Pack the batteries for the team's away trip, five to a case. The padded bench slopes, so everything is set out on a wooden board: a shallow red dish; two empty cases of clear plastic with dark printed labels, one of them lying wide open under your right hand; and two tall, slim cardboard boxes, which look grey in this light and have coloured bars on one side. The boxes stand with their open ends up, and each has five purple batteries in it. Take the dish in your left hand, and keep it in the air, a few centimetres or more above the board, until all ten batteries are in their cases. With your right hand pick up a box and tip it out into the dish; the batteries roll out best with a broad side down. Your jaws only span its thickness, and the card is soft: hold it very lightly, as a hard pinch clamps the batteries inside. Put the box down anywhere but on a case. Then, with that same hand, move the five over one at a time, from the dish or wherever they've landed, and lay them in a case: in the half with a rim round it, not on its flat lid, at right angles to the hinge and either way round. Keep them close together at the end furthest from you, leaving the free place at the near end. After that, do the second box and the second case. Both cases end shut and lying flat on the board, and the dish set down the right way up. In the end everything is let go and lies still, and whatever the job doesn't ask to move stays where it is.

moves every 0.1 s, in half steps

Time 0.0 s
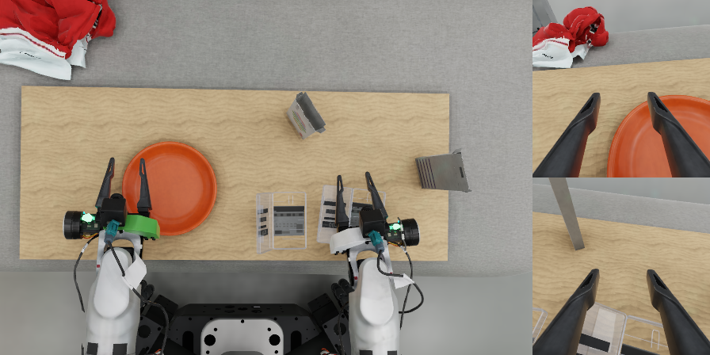C592 R541693251490531595599495512041e543663172 L454688257501526597600509496041e451663175

R490496509506490504500 L499502490503512514500
R479492517510480505500 L497502478505524528500
R469486528517468509495 L496504466506534542495
R460482534521460513495 L496506462507542550495
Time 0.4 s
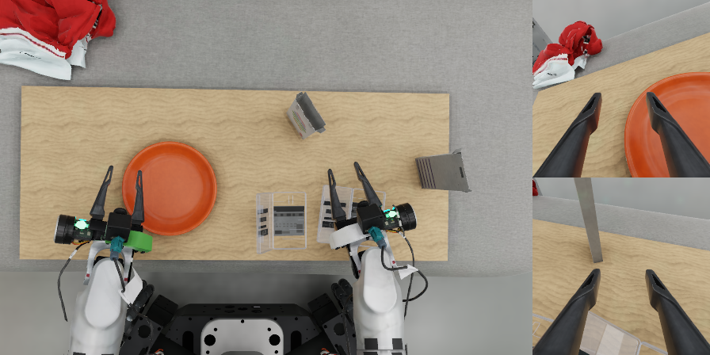C592 R535691255471521593595499530038e545662177 L454688252515523596592533478038e444662172

R460482536521460513494 L496506458507544552494
R462482534521460511500 L496506458507544554500
R471486528516470507500 L496508458507544554495
R479490521512478505500 L494508458507544552500
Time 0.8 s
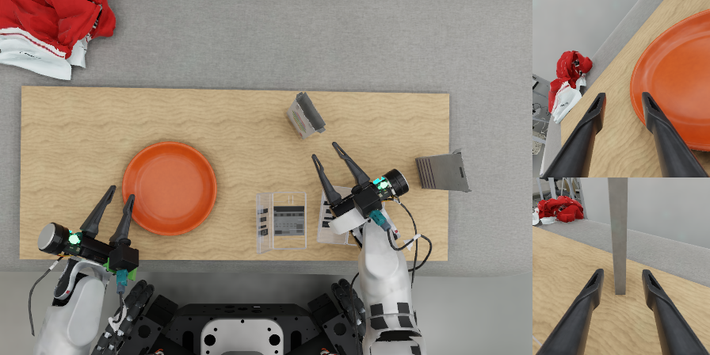C592 R529688261449506586586500551034e548661188 L453689244533527590565563458032e434657168

R489494511506488504500 L494506456507544552494
R498496504 L494506456507544552500
L494508456507544552495
Re512496503 L494506458509544552500
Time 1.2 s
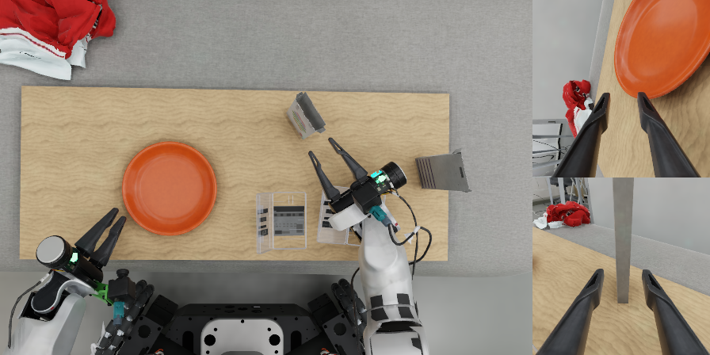C592 R527687262445503583583501555034e548660191 L452690234550540577513584448025e423650167

Re514496503 L494506458509544552495
L494508458507544552500
L494506464504534542500
L497504472504526532500
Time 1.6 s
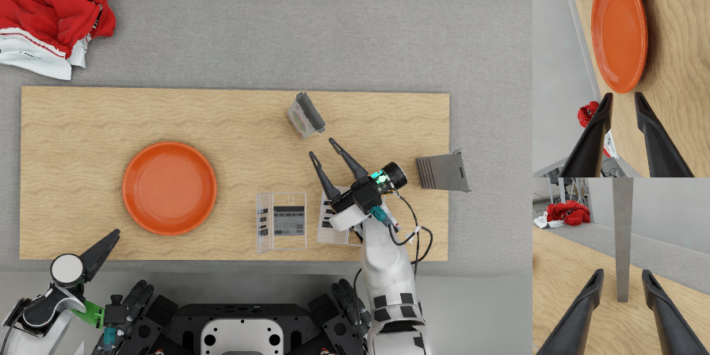C592 R527687262444503583583500556034e549660191 L451691227554553566473585454021e417643167

L499504484501514516500
L500502494
hold
hold
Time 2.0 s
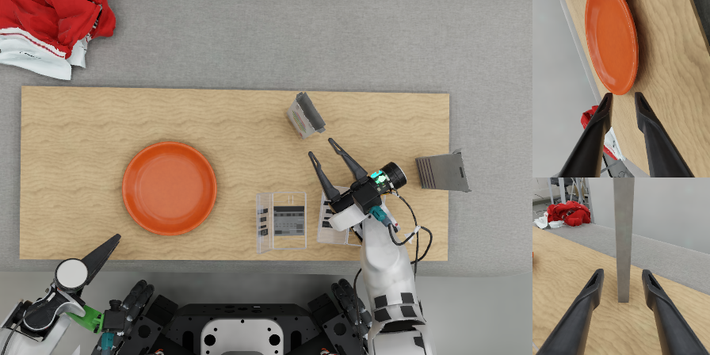C592 R527687262444503583583500556034e550660191 L451691226554556563464583457021e416641167

hold
R498502506498500498500 L506514504
R495502510 L514526507
R493502510496502498500 L521528511
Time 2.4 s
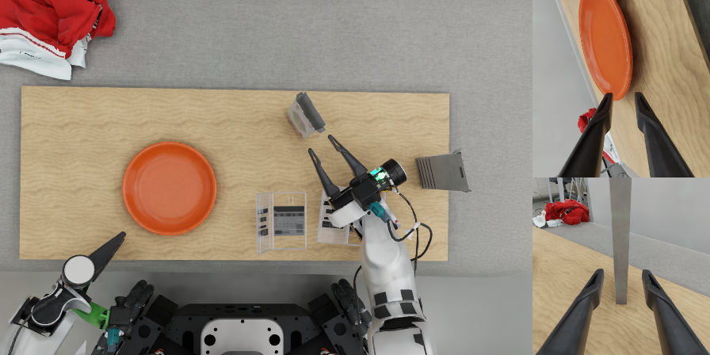C592 R527687263445505583583500555034e549659193 L452695226554557562464582456021e418645168

R491502511 L521528511
R491498513498502500500 L521524515
R491500513 L521520519
R491502513498500498500 L521514521
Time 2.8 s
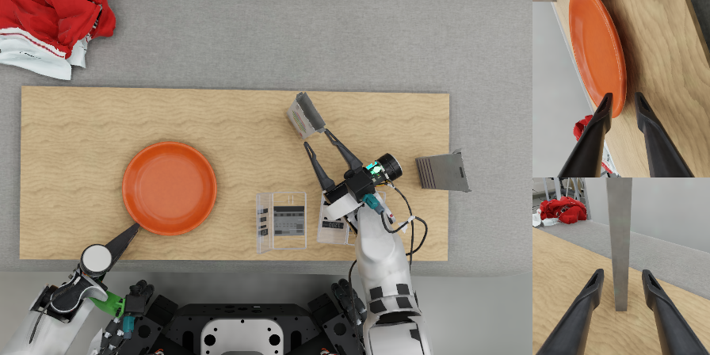C592 R525687266446507584584500554034e548659195 L456700229554557562464582456021e422650171

R489500513 L519510521
R489500513498500500495 L517508519
R489502513498502500495 L515506517
R491502513 L509506510500500500480
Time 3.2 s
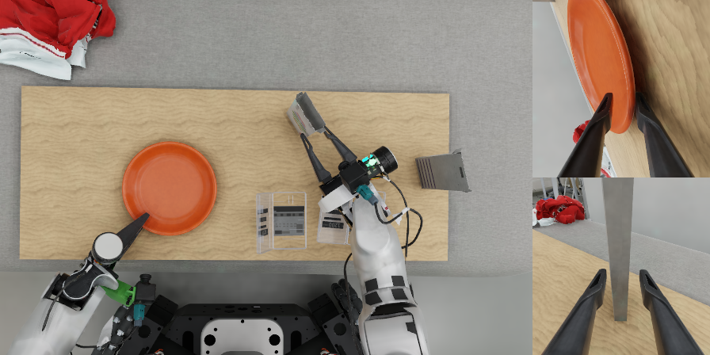C592 R523687269446509584584500554030e546658198 L459701233554557562464582456014e424652174

R491500511 L502504502500500500480
R491500511 L500504498500502500494
R490500509 L500504498
R490500509500498500495 L500504500
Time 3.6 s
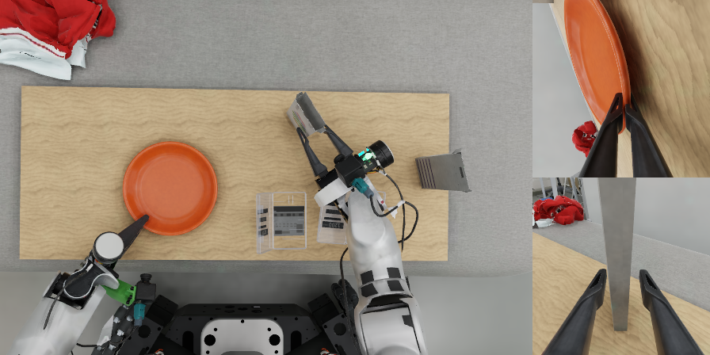C592 R522688271446509584584500554028e545656201 L459702233554557562464582457004e425653174

R490500509500498500495
R494500506
hold
hold
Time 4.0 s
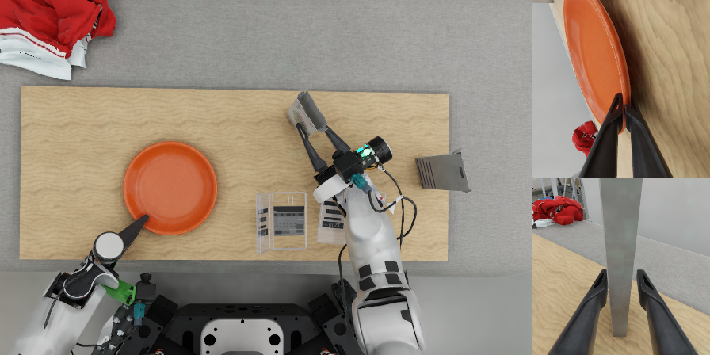C592 R522687272446509584584500554025e544655203 L459702233554557562464582457004e425653174

R496500498
R496500498
hold
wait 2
R500502500500500500495
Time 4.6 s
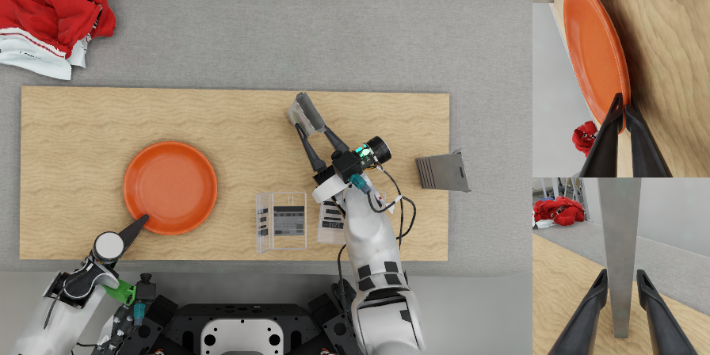C592 R521688272446509584584500554024e544655203 L459702233554556562464583457004e425653174

R500500500500500500495
R500498500500500500495
R500500500500502500495
R502500500500502500495
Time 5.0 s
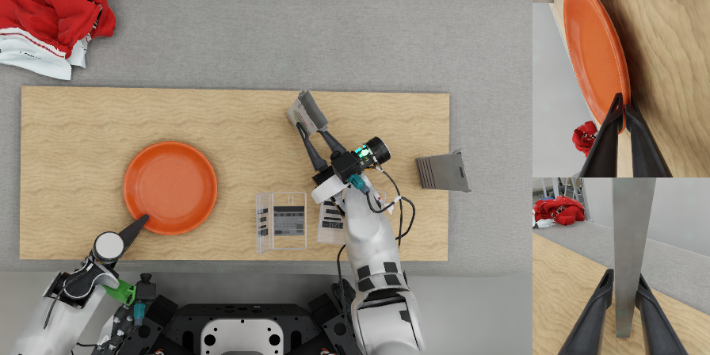C592 R521687272446509584584500554017e543655203 L459702233554556562464583457004e425653174

R502500500500500500495
R500500500500500500495
R500500500500500500495
R500500500500500500509
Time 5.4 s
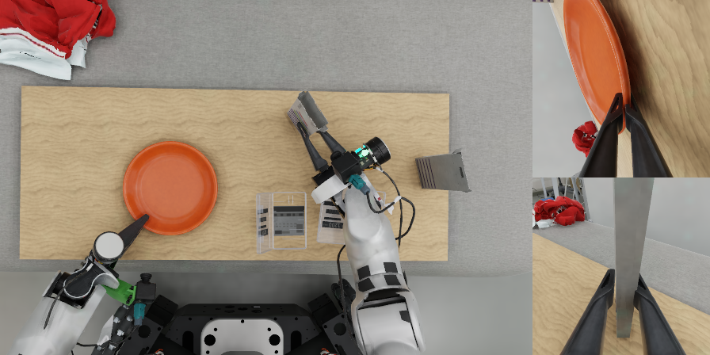C592 R521687272446509584584500554016e544656202 L459702233554556562464583457004e425653174

hold
hold
hold
R500480500 L500482498
R498460500 L500464498
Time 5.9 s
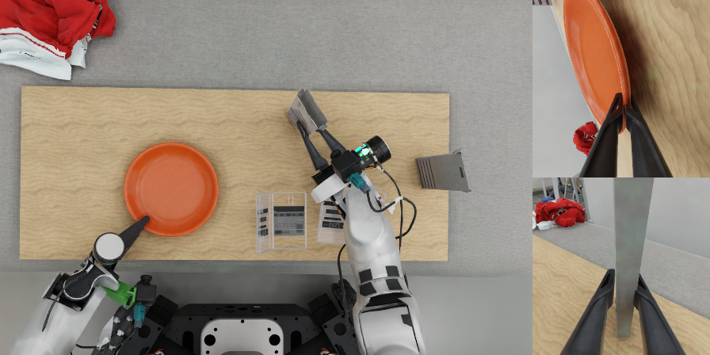C592 R521684272446509584584500554016e545657200 L460700233554557562464582456004e424652174

R490460493515498483500 L500454508502504500497
R479466487528494466500 L507450514502510500497
R469474484534492456500 L511456519502522500497
R467480484538492452500 L513464523502532500497
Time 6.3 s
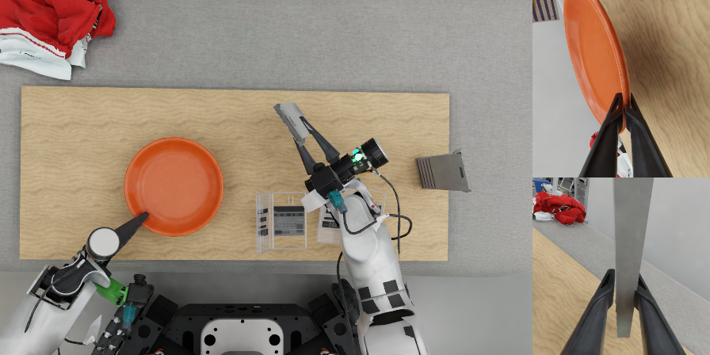C592 R516678270445506583577466554016e547659195 L462691235562557555459582461004e420649177

R465482482540490452500 L513468527502534500497
R463482482540490452500 L516468529502534500497
R463482482540490452500 L516468529502534500497
R465480482539492450500 L516468529502534502497
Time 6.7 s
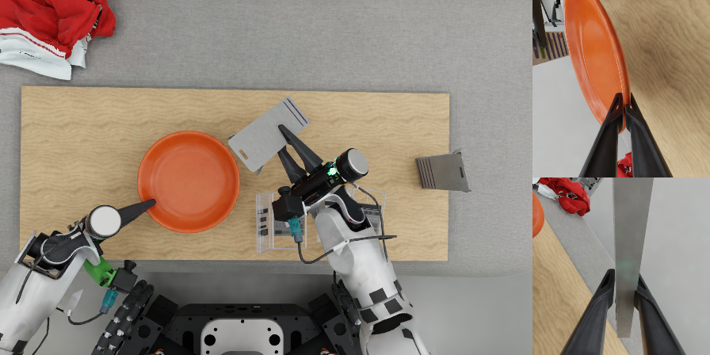C592 R508674266441503581553426542016e548659194 L465685240574556536450583473004e419647186

R465480484540492452500 L513472525502528502497
R465482484538490454500 L511478521502522500497
R471484487532492462500 L507488512502512500497
R478486491524494471500 L502494506
